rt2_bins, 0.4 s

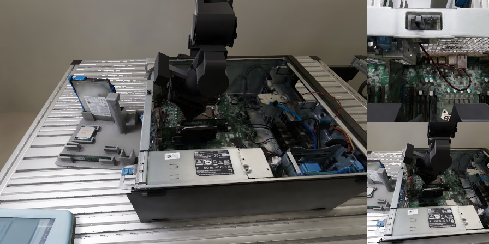R 391 120 78, 18 -40 -90, -89 -46 2, 18. Camera 747 245 451, -64 -26 -73, -39 92 2

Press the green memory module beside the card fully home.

0 128 128 127 128 128 128 195
